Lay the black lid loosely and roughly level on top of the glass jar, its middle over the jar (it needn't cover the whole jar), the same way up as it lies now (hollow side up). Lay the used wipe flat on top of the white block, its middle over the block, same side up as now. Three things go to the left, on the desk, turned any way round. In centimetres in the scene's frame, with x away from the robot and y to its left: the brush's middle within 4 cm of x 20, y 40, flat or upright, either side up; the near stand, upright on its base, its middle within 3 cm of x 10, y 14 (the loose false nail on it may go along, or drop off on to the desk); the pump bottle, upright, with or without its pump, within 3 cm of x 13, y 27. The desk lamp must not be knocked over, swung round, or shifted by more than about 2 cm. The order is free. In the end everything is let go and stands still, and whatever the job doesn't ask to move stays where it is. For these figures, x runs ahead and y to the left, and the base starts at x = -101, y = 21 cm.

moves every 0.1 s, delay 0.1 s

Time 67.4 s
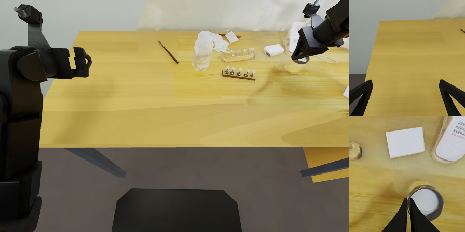C559 R598585357496596527599500515004e630525273 L428574338501557582600500499099e405593240

hold
hold
R500501500499499500520
R499501500499499500520
R501501500500501500513
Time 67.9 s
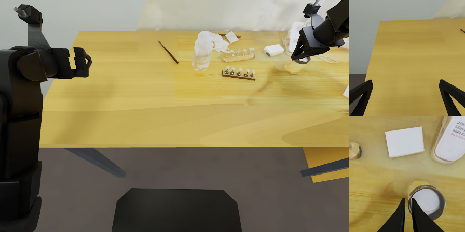C559 R598585357496596527599500515015e630525273 L428574338501557582600500499099e405593240

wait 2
R498500500
hold
R498489500
R499479500
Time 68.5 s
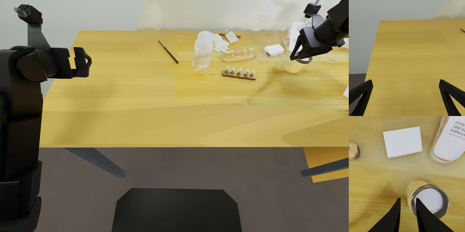C559 R599585357496596527599500515022e631524273 L428574338501557582600500499099e405593240

R509477496501495500509
R518481490502491501509
R529493484501492501514
R530499484501491501510
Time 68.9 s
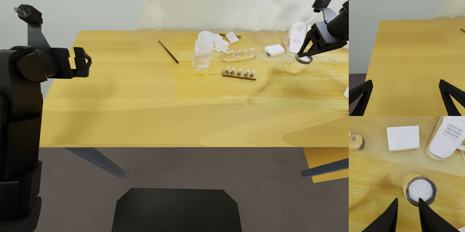C559 R603580354494596526597499525032e633521269 L428574338501557582600500499099e405593240

R529503484500491501515
R532504483500492501511
R533507482500492501515
R533508481500492500510
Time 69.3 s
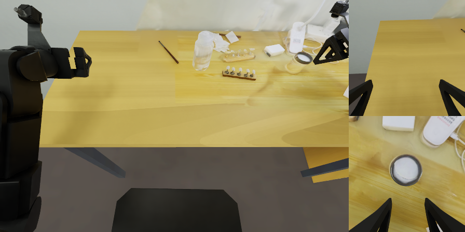C559 R613580347489596526591500541050e638519260 L428574338501557582600500499099e405593240

R533508482499492500514
R534508482499491499510
R536508483500492499515
R535509482499493499511
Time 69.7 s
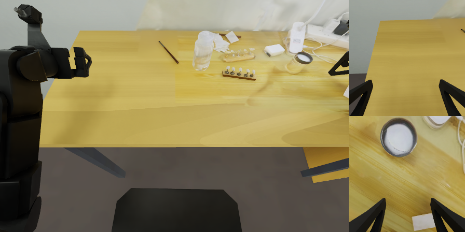C559 R623582340483596524582500557067e640518254 L428574338501557582600500499099e405593240

R526507488499497499506
R522506491499498499510
R518505490500495499510
R521505490500496499506
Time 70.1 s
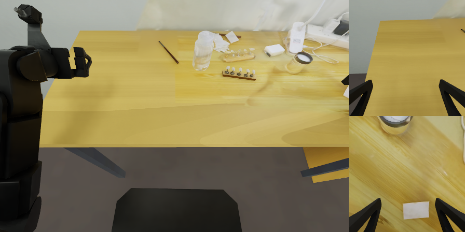C559 R631584335482596522576500564081e641518252 L428574338501557582600500499099e405593240

R519504491
R516504493499499499507
R512504493499498499507
R511504495499499500505
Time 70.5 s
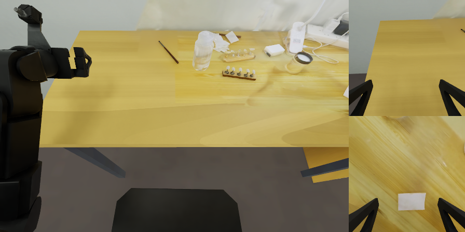C559 R636585332481596521573500569088e641517251 L428574338501557582600500499099e405593240

R510504495500498500500
R511504495
R509503495499499499500
R508502496
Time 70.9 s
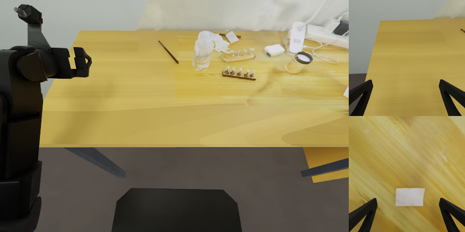C559 R639586330480596520570500571091e641517251 L428574338501557582600500499099e405593240

R506501499
R503500500
R502500500
R503500500
hold
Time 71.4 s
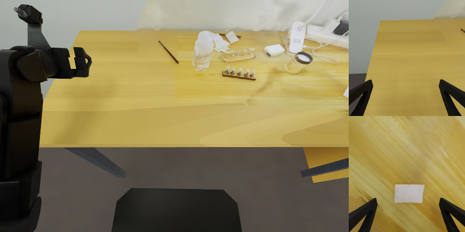C559 R640586329480596519570500571091e641517251 L428574338501557582600500499099e405593240

hold
hold
hold
R500507500
R500514499501501500500
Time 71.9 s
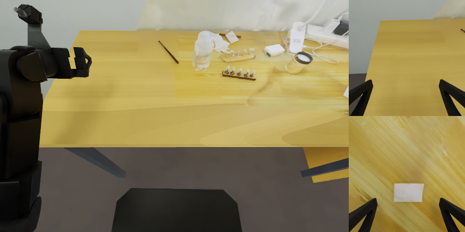C559 R641587329481596519570500571091e641518251 L428574338501557582600500499099e405593240

R500517499500502501500
R498514499
R498511502
R498509502
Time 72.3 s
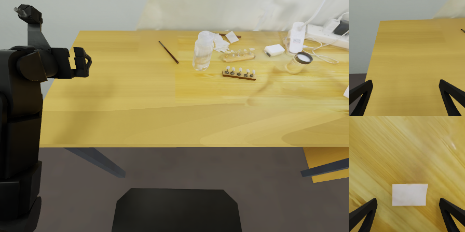C559 R642593328481596520572500570091e641519251 L428574338501557582600500499099e405593240

R497508503
R495508504
R494509504
R494509504
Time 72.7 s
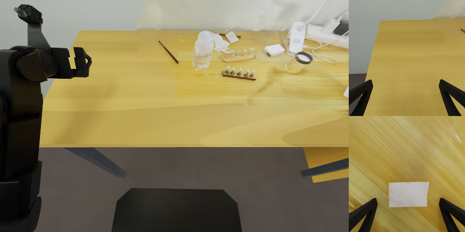C559 R643595327481596520572500569091e641520251 L428574338501557582600500499099e405593240

R494508504
R494508504
R494507504
R494507504
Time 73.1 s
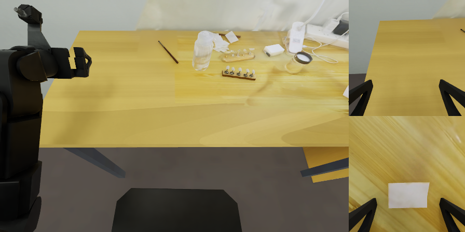C559 R643596328480596521572500569092e641520252 L428574338501557582600500499099e405593240

R494507503
R494507503
R495507503
R494507503
R494507503
R494506503499500500495
R494504503498500500495
R494504504499500501492
R495504504499500501492
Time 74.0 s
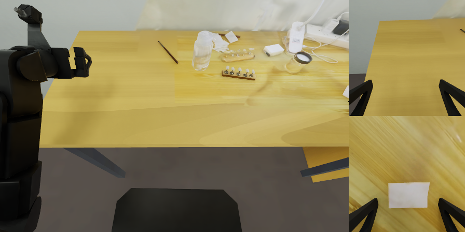C559 R643596328481596520572500569087e641520252 L428574338501557582600500499099e405593240

R494504503499500501492
R493504503499499500492
R493504503499499500492
R493504503500499501492
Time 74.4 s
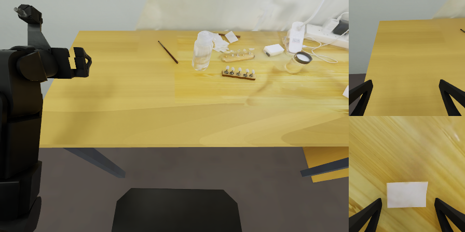C559 R643596328481596520573500569076e641520252 L428574338501557582600500499099e405593240

R493504503500499501492
R494504502499499500492
R494504501499499500492
R494504502499499501492
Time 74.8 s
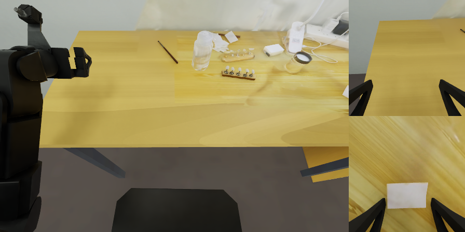C559 R643596328481596520573500569065e641520252 L428574338501557582600500499099e405593240

R496504501499499500492
R496504501499499500492
R496504500499499500492
R496503500499499500492
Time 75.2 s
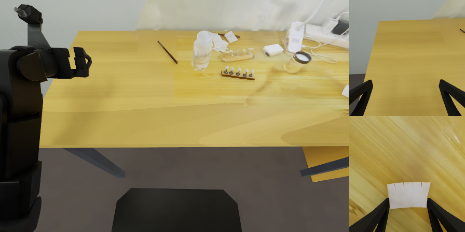C559 R642596329480596520573500569053e641521253 L428574338501557582600500499099e405593240

R496503500499499500492
R496503500500499500492
R497503499500499500492
R498503498499499500492
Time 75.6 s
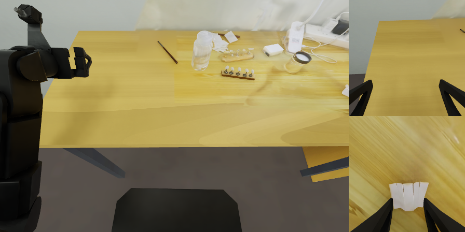C559 R642596329481596520573500569043e641521253 L428574338501557582600500499099e405593240

R498503498499499500492
R498503499499500500492
R499503499499500500492
R499503499499500500492
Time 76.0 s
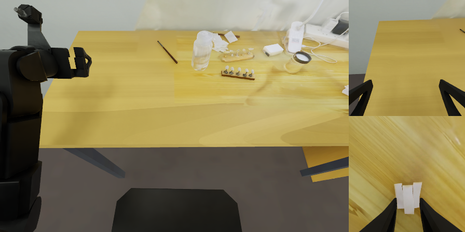C559 R642596329480596520572500569032e641521253 L428574338501557582600500499099e405593240

R498503499499500500492
R499503499499500500492
R499503499500500500492
R499503499500500500492
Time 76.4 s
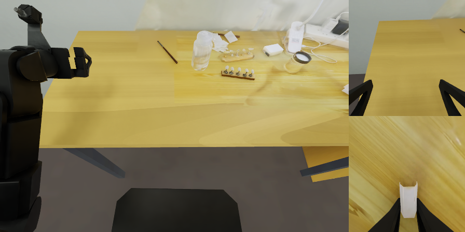C559 R642596329480596520572501569021e641521253 L428574338501557582600500499099e405593240

R500503499499500500494
R500503499
R501503499
R501503500
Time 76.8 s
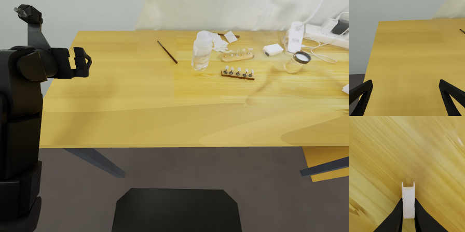C559 R641596329480596520572501570015e641521253 L428574338501557582600500499099e405593240

R501503499
R501495500
R501487499
R501474500
R502462501503500500500
R502461503504500500500
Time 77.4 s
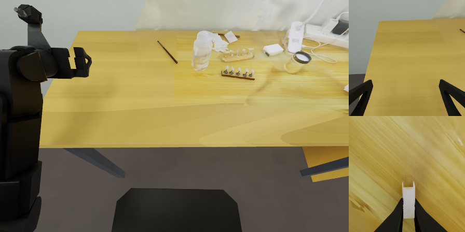C559 R640592329480597517572503569014e641520253 L428574338501557582600500499099e405593240

R505467499503500500500
R504479499
R502487500
R503491498
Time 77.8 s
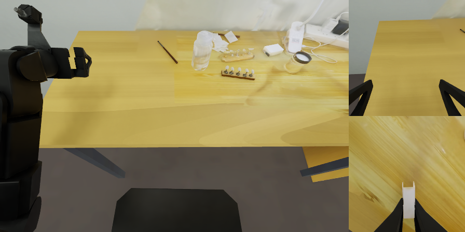C559 R640584329481596518572501570014e642517251 L428574338501557582600500499099e405593240

R504491498
R504491498
R505491498
R504493499
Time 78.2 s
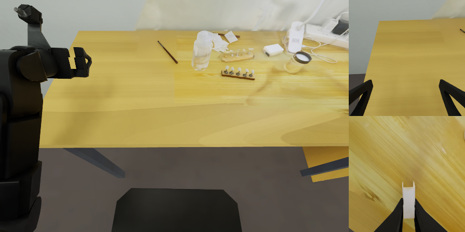C559 R641584329481596519572501570014e642517250 L428574338501557582600500499099e405593240

R501496501
R499498501
R500498501
hold
R500498501
hold
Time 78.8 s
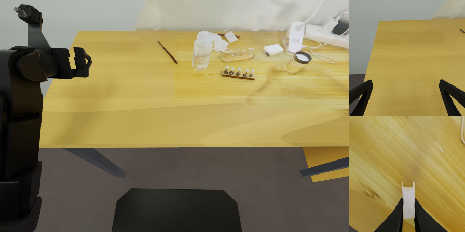C559 R641583329481596519572501570014e642516249 L428574338501557582600500499099e405593240

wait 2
R493498507500503500500
R486495515500505500500
R475494522500504500500
R471495526500505500500
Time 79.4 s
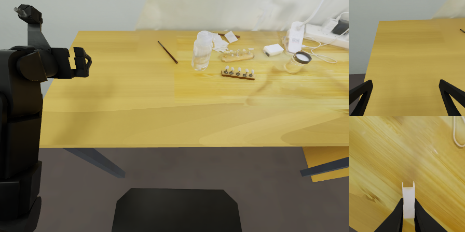C559 R641581331483596521577500563014e642516250 L428574338501557582600500499099e405593240

R462497529500504501500
R462497529500504501500
R465497527500504500500
R465496528501504500500
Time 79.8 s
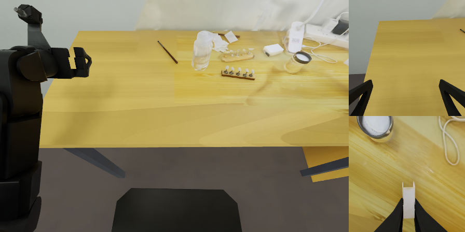C559 R631579341486596523584500554014e640517255 L428574338501557582600500499099e405593240

R464497528501504501500
R464499528500504501500
R465501528500505501500
R464502528500505501500
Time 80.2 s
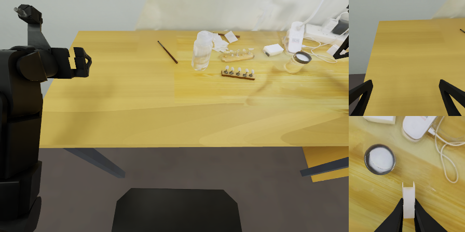C559 R622578351489596525590499544014e636518263 L428574338501557582600500499099e405593240

R465503527500505500500
R465504528500505500500
R467507527500505500500
R469510527500506500500
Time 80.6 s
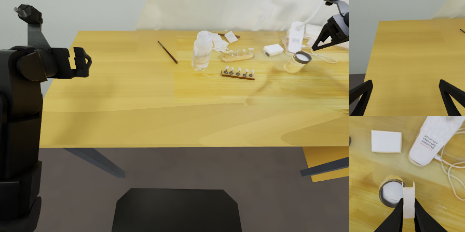C559 R610578362490596526594500534014e631520273 L428574338501557582600500499099e405593240

R473513526499506499500
R474514525499506499500
R482511517499503499500
R486514512499502498500
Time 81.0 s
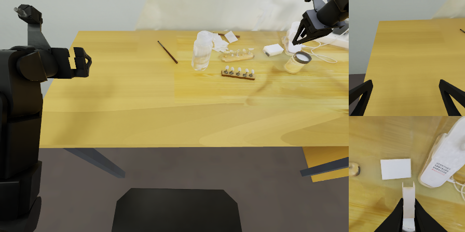C559 R600581371492596527597501526014e623522282 L428574338501557582600500499099e405593240

R491517512499504498500
R486518512499503499500
R486515509
R492518503
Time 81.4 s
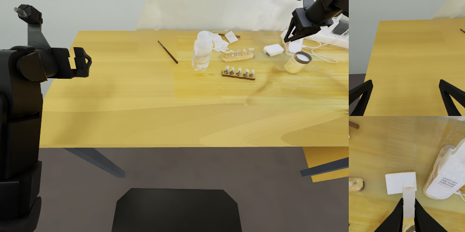C559 R597582376493596529598501521014e619524287 L428574338501557582600500499099e405593240

R497519501
R497520499
R495519500498500498500
R495518500
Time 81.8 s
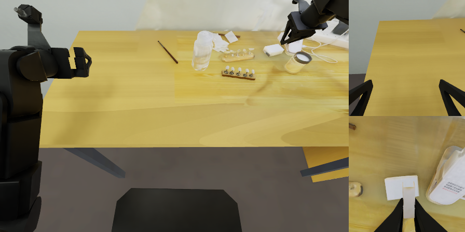C559 R596585377493596529598501520014e618525288 L428574338501557582600500499099e405593240

R495519500
R496519499
R496516498498500498500
R496513498498500498500
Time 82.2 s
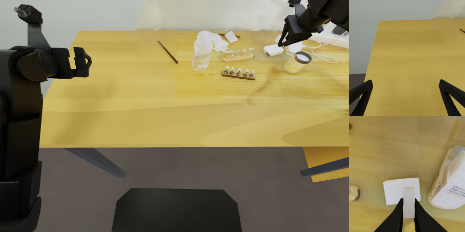C559 R596588378493595529598502519014e617526289 L428574338501557582600500499099e405593240

R495511499498499498500
R495510499498498498500
R495510499498498498500
R496510499
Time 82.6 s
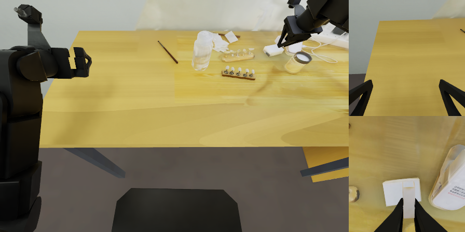C559 R596589378493596528598501519014e617527289 L428574338501557582600500499099e405593240

R496508498
R499506498
R500502499
hold
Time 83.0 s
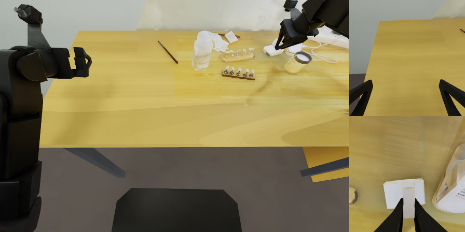C559 R595591377494596527598500520014e616527290 L428574338501557582600500499099e405593240

hold
R498500500
R495500499
R495500499501500500540
R495500499501499500540
R496500499500499500535
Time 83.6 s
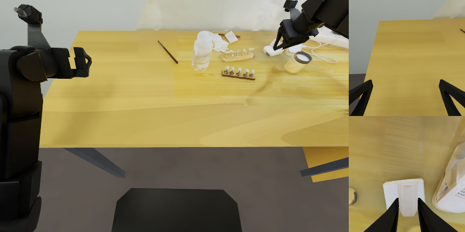C559 R595591377495596527598500519037e616527290 L428574338501557582600500499099e405593240

R499500499500499500516
R499500499500499500506
hold
hold
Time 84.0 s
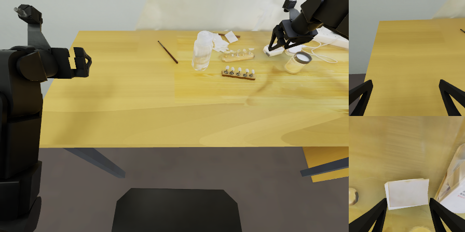C559 R594591377495596527598500519062e616527290 L428574338501557582600500499099e405593240

hold
R500492499
R500483499
R498470495
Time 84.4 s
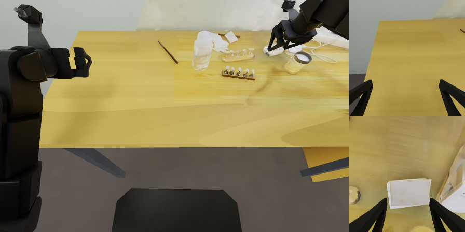C559 R593591376495596526598500520062e616527289 L428574338501557582600500499099e405593240

R497460491
R500460490
R500468490
R498480495
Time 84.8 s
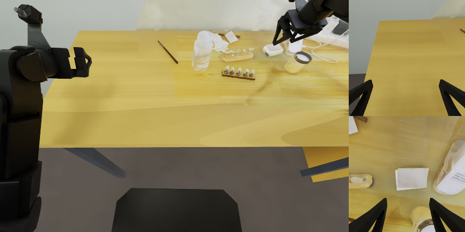C559 R592581372496597526598498520062e619523287 L428574338501557582600500499099e405593240

R498486500502500502500
R501490502501501502500
R502490502
R502490502502501502500
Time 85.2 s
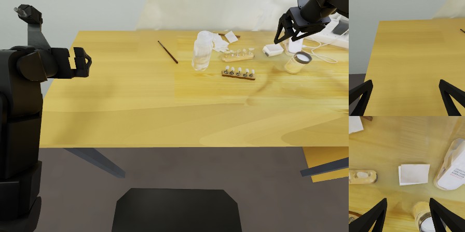C559 R591579371497597525598498521062e620522286 L428574338501557582600500499099e405593240

R502490503502502502500
R503492502
R502496501
R502499500
